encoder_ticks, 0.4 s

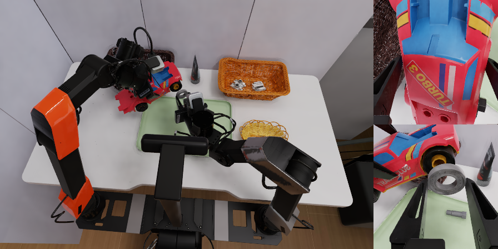R joints 58 104 -49 -51 -33 6, 331 8 202, 90 42 -9, 41 -91 -7, 39. L joints -30 107 -109 52 0 33, 378 126 201, 52 -31 -80, -79 -53 -30, 90. Camera -109 -34 799, 49 3 -87, 8 -100 1
2702,3236,1492,1470,1674,2121,39,1712,3261,807,2634,2048,2421,90

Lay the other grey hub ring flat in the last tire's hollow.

2688,3287,1497,1354,1711,2050,27,1712,3261,807,2634,2048,2421,50
